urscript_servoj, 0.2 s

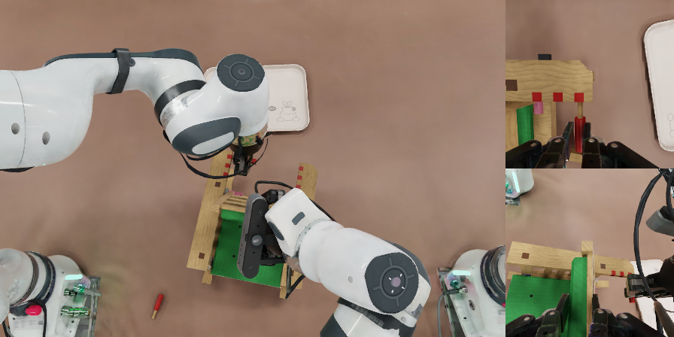R joints 12 -44 75 -145 43 159 -27, 95 23 294, 41 47 -78, 91 -16 39, 26. L joints -56 7 -8 -123 2 131 -143, 255 34 192, 1 1 -100, 98 -19 1, 11. Camera -82 7 1034, 35 2 -94, -1 -100 -2
servoj([0.2090, -0.7725, 1.3172, -2.5247, 0.7445, 2.7706, -0.4705]) # right
rq_move(176) # right
servoj([-0.9739, 0.1309, -0.1370, -2.1519, 0.0321, 2.2821, -2.5044]) # left
rq_move(222) # left

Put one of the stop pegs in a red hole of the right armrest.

rq_move(254) # right
servoj([-0.9684, 0.1181, -0.1368, -2.1664, 0.0234, 2.2857, -2.4889]) # left
rq_move(254) # left
